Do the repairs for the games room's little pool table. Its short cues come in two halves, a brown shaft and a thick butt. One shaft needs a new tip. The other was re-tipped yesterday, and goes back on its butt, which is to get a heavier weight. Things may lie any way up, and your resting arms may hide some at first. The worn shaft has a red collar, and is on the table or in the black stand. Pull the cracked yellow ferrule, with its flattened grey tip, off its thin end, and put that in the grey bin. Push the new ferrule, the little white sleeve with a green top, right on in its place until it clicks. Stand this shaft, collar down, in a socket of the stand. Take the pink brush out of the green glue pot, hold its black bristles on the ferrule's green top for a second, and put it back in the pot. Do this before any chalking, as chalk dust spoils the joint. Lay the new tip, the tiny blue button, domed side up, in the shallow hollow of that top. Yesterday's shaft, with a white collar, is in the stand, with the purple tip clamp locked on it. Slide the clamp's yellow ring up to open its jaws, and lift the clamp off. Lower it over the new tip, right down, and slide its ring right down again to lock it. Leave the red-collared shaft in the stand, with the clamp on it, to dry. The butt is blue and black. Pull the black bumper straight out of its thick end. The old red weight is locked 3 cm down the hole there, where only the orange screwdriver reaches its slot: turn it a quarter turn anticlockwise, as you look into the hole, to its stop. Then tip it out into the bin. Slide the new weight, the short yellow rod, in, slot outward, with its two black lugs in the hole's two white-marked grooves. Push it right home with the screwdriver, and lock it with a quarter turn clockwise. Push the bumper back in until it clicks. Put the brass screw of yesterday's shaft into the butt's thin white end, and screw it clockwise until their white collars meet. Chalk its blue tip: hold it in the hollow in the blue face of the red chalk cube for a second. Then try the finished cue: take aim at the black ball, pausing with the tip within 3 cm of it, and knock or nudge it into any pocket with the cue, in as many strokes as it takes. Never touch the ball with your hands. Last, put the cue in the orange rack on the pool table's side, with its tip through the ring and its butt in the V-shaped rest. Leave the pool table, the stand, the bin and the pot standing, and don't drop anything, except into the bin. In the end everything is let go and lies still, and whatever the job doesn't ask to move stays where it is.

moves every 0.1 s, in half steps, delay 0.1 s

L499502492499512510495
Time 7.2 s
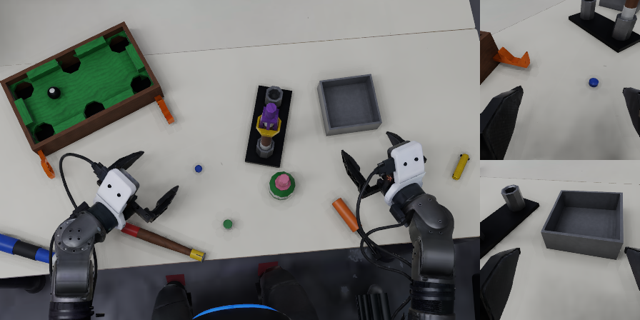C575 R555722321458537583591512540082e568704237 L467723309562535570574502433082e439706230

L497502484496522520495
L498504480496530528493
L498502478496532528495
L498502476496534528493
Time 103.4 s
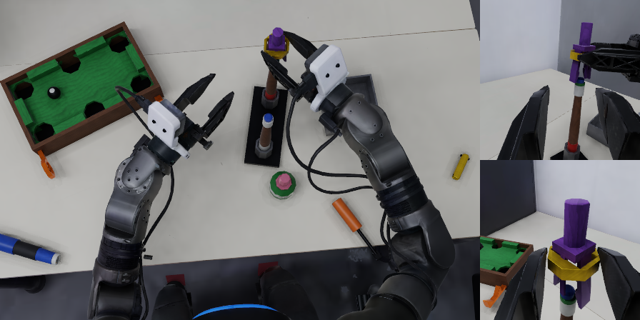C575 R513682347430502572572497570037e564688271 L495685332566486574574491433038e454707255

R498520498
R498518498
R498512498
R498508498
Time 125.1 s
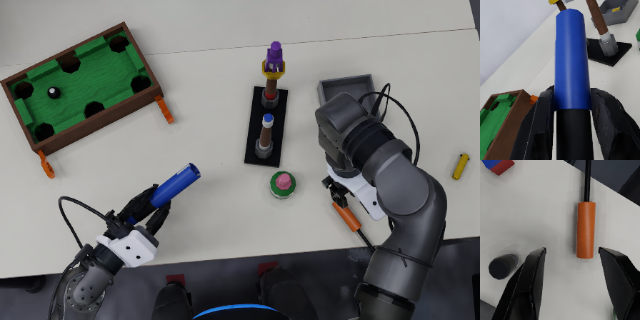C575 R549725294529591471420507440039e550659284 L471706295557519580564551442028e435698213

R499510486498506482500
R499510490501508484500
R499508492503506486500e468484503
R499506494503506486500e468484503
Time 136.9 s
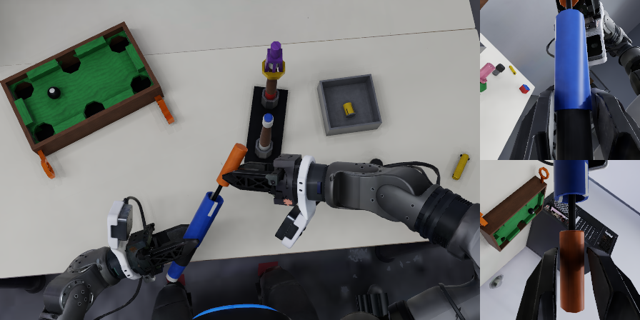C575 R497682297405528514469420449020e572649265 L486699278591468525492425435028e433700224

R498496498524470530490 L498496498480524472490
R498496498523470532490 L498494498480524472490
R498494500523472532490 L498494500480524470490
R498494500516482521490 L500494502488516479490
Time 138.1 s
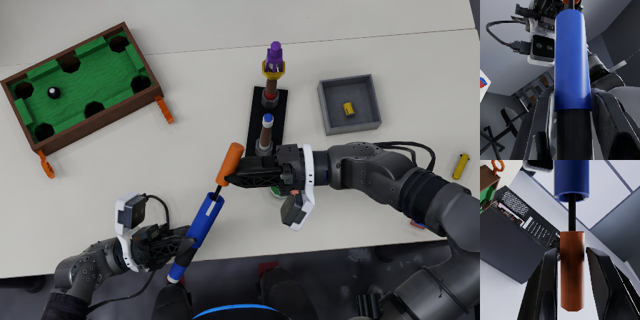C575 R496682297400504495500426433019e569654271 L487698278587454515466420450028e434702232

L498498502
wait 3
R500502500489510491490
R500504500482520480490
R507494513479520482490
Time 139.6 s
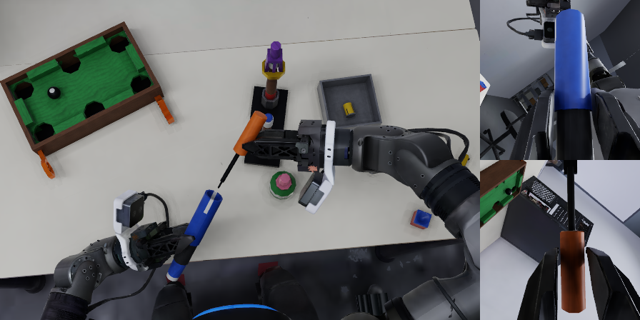C575 R504674307403518516476420445019e572648265 L486698278587453516466421449028e435702232

R518504522484546501490
R521514518480546500490
R523520514478544498490
R527528512474544498490
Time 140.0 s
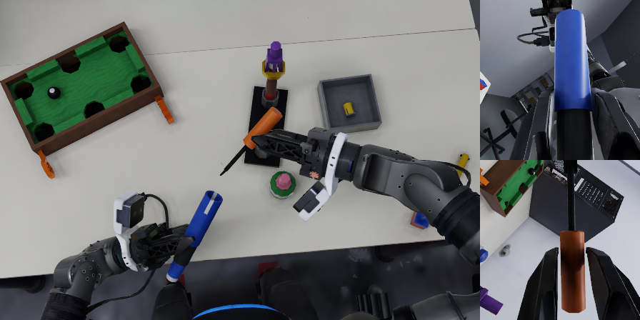C575 R507677308411523538462416462019e576649258 L486698278587453515466421449028e434702232

R527532508472542498490
R528534506472540498490
R526534504474534498490
R524530504478528498490
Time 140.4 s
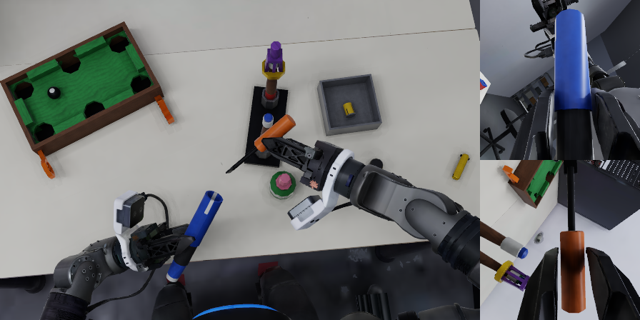C575 R511682308421532552454413484019e578650254 L486698278587453515466421449028e434702232

R522526504480524500490
R520522504484520501490
R518520506486518499490
R516520505486516499490
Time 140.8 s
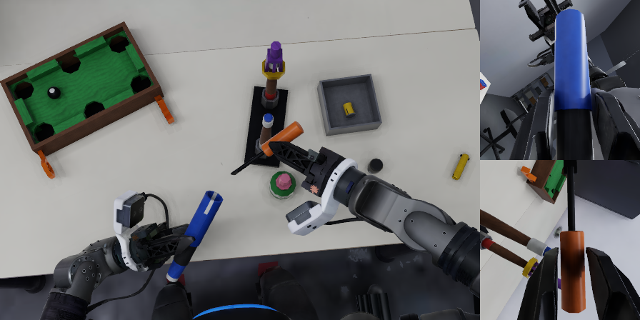C575 R514686308427538556452412497019e579651252 L486698278587453515466421449028e434702232

R516520503486516499490
R518520504486516499490
R516516503490512499490
R512510505494508499490
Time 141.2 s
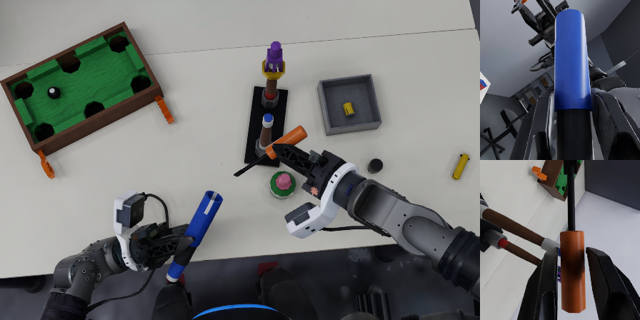C575 R515688307430542558451413504019e579651251 L486698278587453515466421449028e434702232

R510508505496506500490
R507506507496506500490
R507506507496506502490
R507506507498506502490
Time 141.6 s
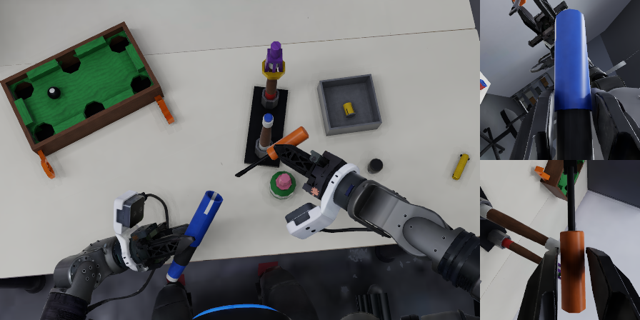C575 R515689308431543558451413506019e579651251 L486698278587453515466421449028e434702232

R506504504
hold
hold
hold
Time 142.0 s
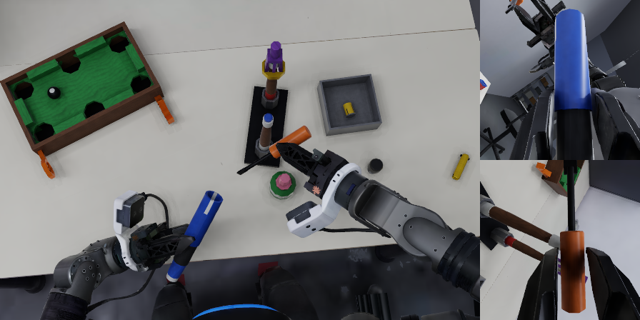C575 R516689308432543560452413507019e579651251 L486698278587453515466421449028e434702232

hold
R510518495486510497490
R519536490474520496490
R525550484464526495490
R528554480460528497490
R528554480460528497490
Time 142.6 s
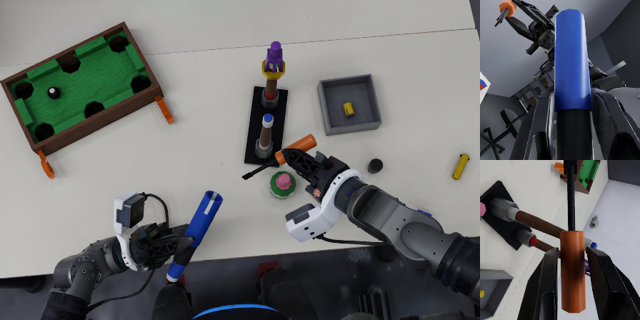C575 R520696306441555559452417529019e579651251 L486698278587453515466421449028e434702232

R526554478458526496490
R526554476458524494490 L505494514515502507490
R524554474456522496490 L508486529531504515490
R522554472456520496490 L509486539540504520490
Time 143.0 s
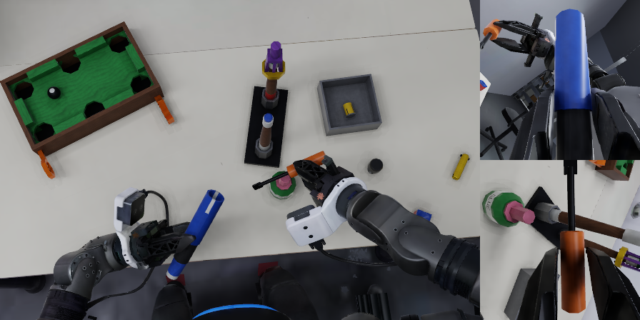C575 R525705303451570552456429555019e579651252 L487696280589455509468425443028e435701235

R521554472456520498490 L507490539538504519490
R522552474456520498490 L507492537540502520490
R520552474456520498490 L507490535540502520490
R518548473456518500490 L509490533543500518490
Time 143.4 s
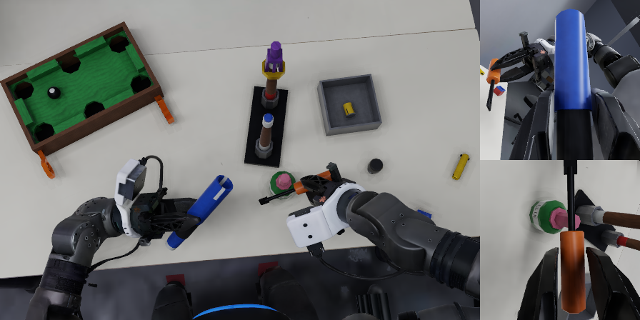C575 R528714298457582537463447576019e578651256 L489693286594465496474438426028e435699245

R516546473454518500490 L511490533543500518490
R514542473454516502490 L511492531543498518490
R512540473454514502490 L512492529543498518490
R510538473455514504490 L512492527545496516490
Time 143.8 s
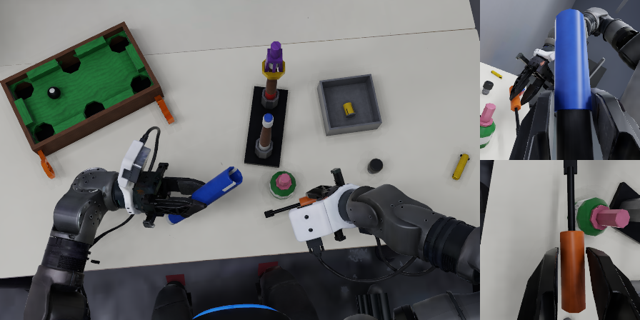C575 R531722293460590517471470591019e576652260 L491691291597478488479457412028e436697252

R508534475455514504490e494520522 L514490527545496516490
R506530476455512506490e494524524 L514490525547494516490e500480522
R501524484457512508490 L516490523547492514490e498480520
R496528498477506508490 L516492521545490514490
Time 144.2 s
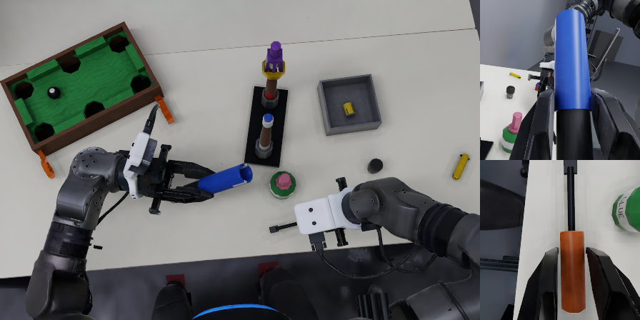C575 R532729288459591494479497598019e575656265 L493690295598491485484480403028e437694256

R498540500490504505490 L518490522547490514490
R498534504 L520488520549490514490
R500524504 L522490520549488514490
R500510504 L525490516547486512490
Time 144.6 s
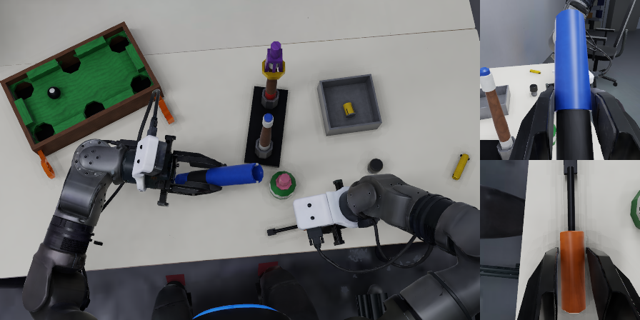C575 R532735287457590490481502598019e573659268 L496690298599503489489504401028e437693258

R500504502 L527490516547484512490
R504504500 L527490514547482512490
R504504500 L527494514547480512490
R504504500500500498516 L529498513545476512490
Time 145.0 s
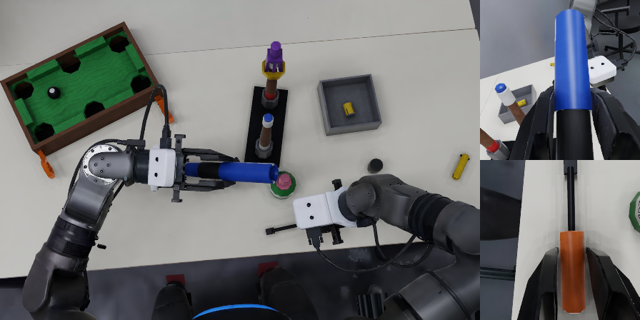C575 R531735288456589490480501598019e573659269 L501689300599513501497530405028e437693257

R504504500500500498516 L533500515543474512490
R504502498500500498513 L535504513539470515490
L537506515537468515490
R508474501 L539514517531464517490
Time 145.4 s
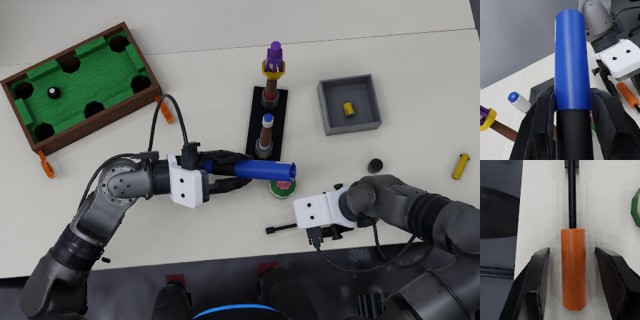C575 R532736288457590491481501598034e573659268 L507691301596520520508550414028e437694256

R514450503 L538518519529462517490
R518444500499504506500 L540524524522460520490
R521454492499508510500 L540530526518458522490
R525468486502518520500 L537534533512456525490
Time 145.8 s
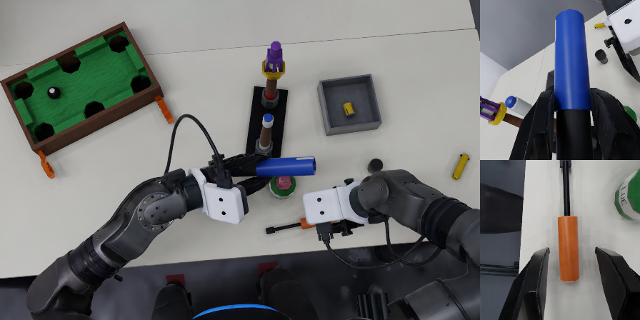C575 R536728289456589493485500599034e576656262 L515696304586527543518562424028e440696257

R526478482506524527500 L533540537508456527490
R528486480505528531500 L530544545504456528490
R527486484505530531500 L526550548499456530490
R531486491503534532500 L523554556497456532490
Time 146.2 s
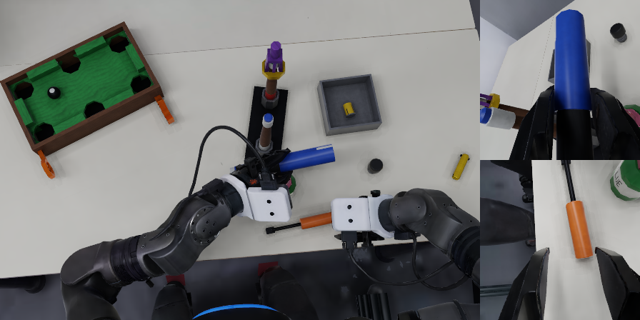C575 R542725285442582504502496600034e580655253 L523704308570539560524566429028e452697265

R533486493503534532500 L519556564495456534490
R535488495501534530500 L516556568495460534490
R536488497502534528500 L514554571493462534490
R528490500502526520500 L507538557496472526490
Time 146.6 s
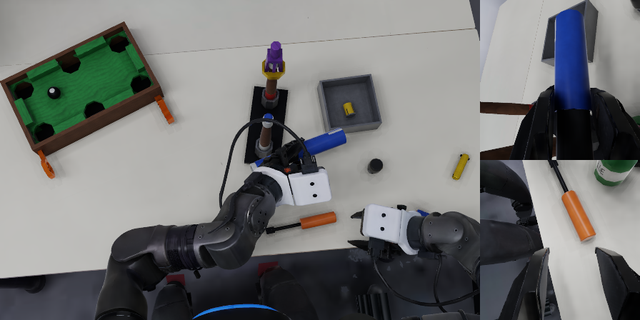C575 R548724283431571516522499598034e581656249 L528714317547555569525566430028e469695270

R532490501500528520500 L505532555500478528490
R536492499498532524500 L509528555501482532490
R546494498496540526500 L510516543509490537490
R550492502496542526500 L504502526513500537490
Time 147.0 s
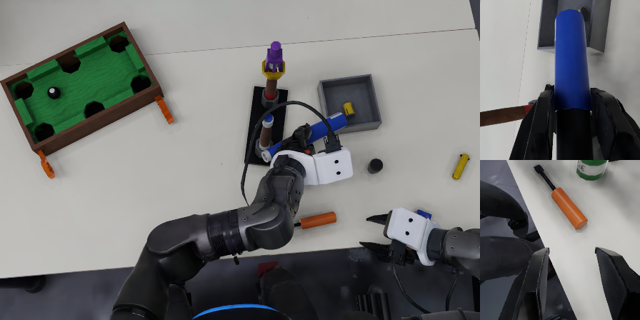C575 R554724282426562528539505592034e582658249 L531719325530563571520569430028e480689272

R554492505496542522500 L494490518519506540490
R556494505494542520500 L501480512521510540490
R558496507492544517500e505514486 L503480510523512540490
R560498507491546515500e506510482 L501480512522512542490
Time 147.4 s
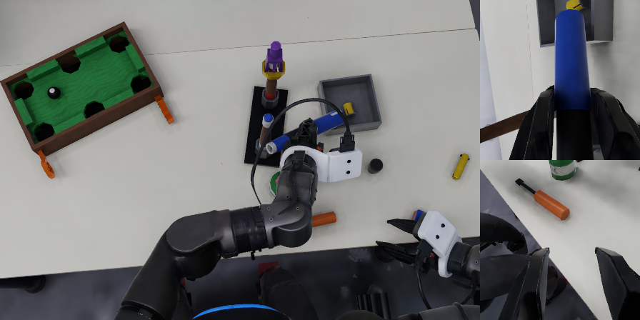C575 R562723281427554542558517580034e582661249 L531719326519564575500576435028e486684272

R557496515491544513500 L501478514523514540490
R556492525493544509500 L503476516523518540490
R559500515487546507500 L505476514521520538490
R559504511484546505500 L507476515521520538490
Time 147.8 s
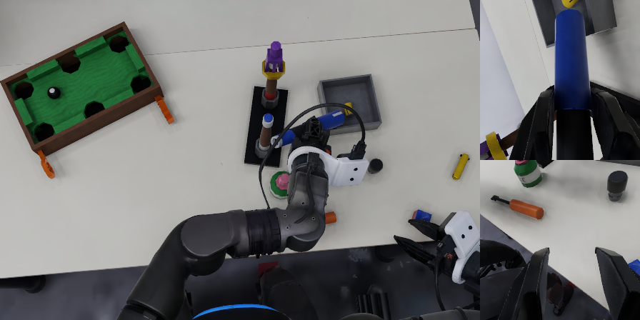C575 R571725282436553555575528560034e583662246 L531717327513561578475578443028e490679272

R552496527490544503500 L509476515521520538490
R544484550498540500500 L507474517521520538490
R541484556500540496500 L507474517519522538490
R539480564501538494500 L509476517519524538490
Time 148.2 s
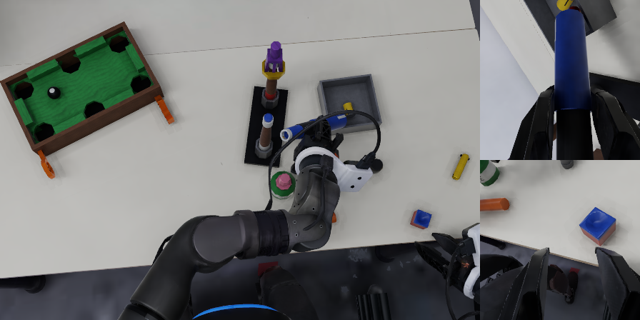C575 R581728282453561564588534533034e583660240 L533715327511559580452574453028e492676272

R535486559499538492500 L511476517519526536490
R531490555499538490500 L509476517517526536490
R528494551499540488500 L509478517515526535490
R526500544495540488500 L511478517515526535490
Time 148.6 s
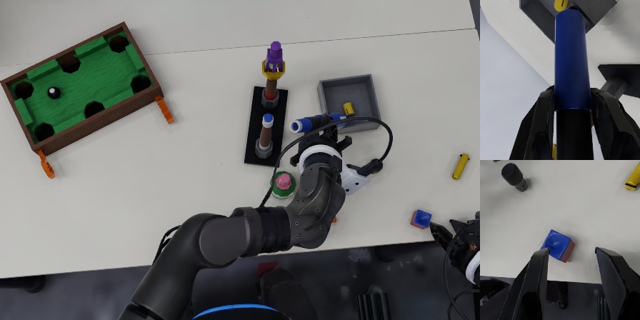C575 R587727289474566570596528508034e583658238 L535713328512556582431564466028e492673272

R525504540495540486500 L507480515512518523490
R527506536495540484500 L501484514511508511490
R525512530493542483500 L499486512508502503490
R524514528494542481500 L499486510508500501490
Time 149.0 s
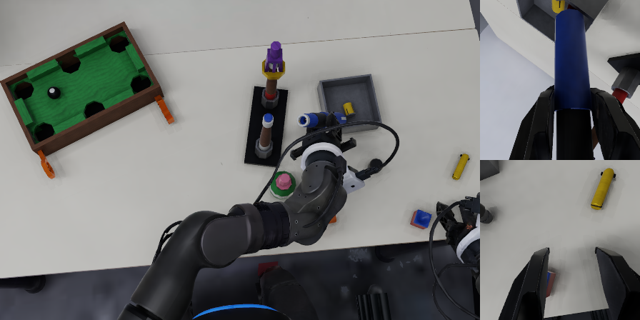C575 R592727297498568573597519485034e583659237 L536713329513556582423558473028e492672272

R521520518492540481500 L499486510508500501490
R519522508491534483500e505544486 L501486510508500501490
R518522502491528485500e505548484 L501486510508500501490
R510514499493514489500 L499488510
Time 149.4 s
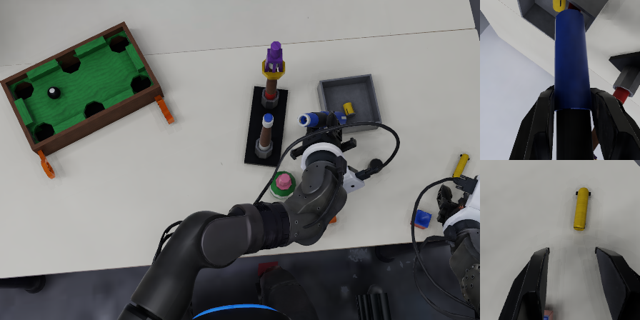C575 R595731301520569569592510462034e584664236 L536712329513554583422558475028e493672272

R507502507495508488500 L500492504
R507504507497510490500 L502496502
R505504512499514490500e499542494 L502496502
R505508510499514490500e497548494
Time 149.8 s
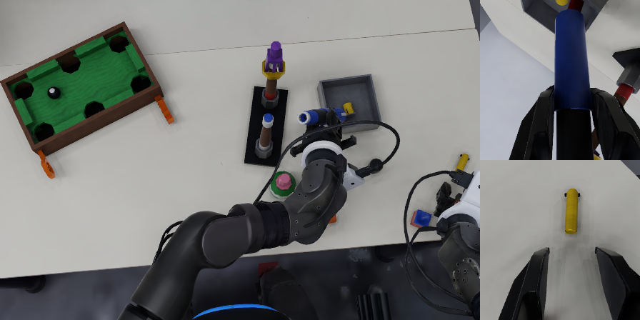C575 R595731303529569567589506456034e584670236 L536711330513553584422558475028e493672272

R509502513499514488500
R511492513501508488500
R508496503499504492500
R506498499
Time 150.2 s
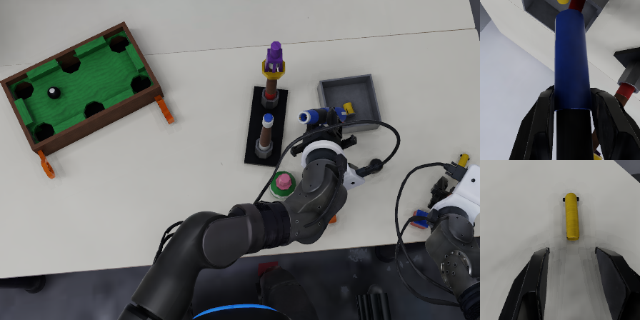C575 R596732304536568564587502450034e584676236 L536711330513553584422558475028e493672272

R504496502
R502494502
R502494502
R502494502
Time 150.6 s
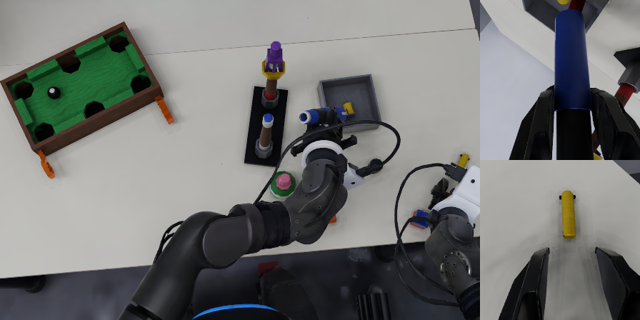C575 R596733304536568563586500450034e584676236 L536711330513553584422558475028e493672272

R500494504
R500496502
hold
hold
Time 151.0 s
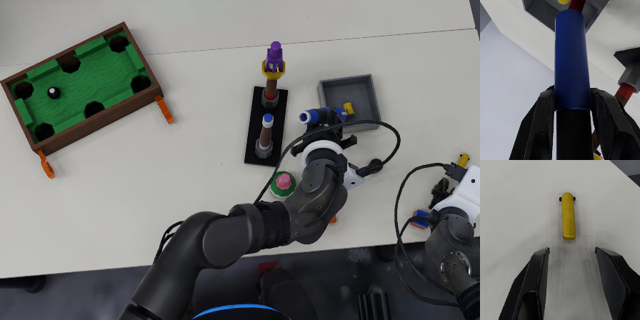C575 R596732304537568564587500450034e584676236 L536711330513553584422558475028e493672272

hold
R505506508502498500500
R509512517
R512522519502500498500
R515530513500500498500
R515530513
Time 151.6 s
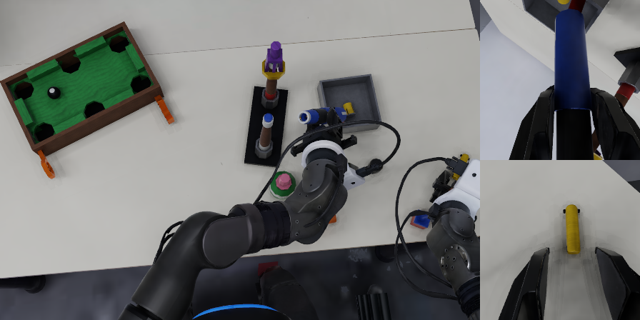C575 R598733309536565567587502451034e583679238 L536711330513553584422558476028e493672272

R515528513500500498500
R509522507500500500466e492526505
R506516499498500500466e494518497
R502506498498500500480
